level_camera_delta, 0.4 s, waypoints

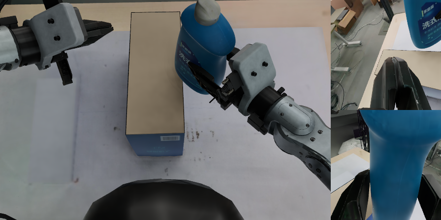R 63 510 271, -66 17 73, 74 1 67, 46. L -86 464 292, 79 40 46, 29 42 -86, 0. Camera 784, 0 94 34, 100 0 0

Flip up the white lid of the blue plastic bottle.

R477500501501497499455 L500489501492499492500
